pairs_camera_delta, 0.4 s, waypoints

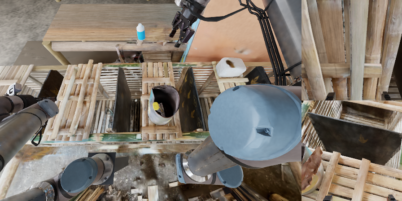R 116 -297 577, -37 48 80, -27 -88 40, 70. L -598 -9 683, -1 -13 99, -100 2 0, 61. Camera 774, 1 -41 -91

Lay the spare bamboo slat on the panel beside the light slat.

done
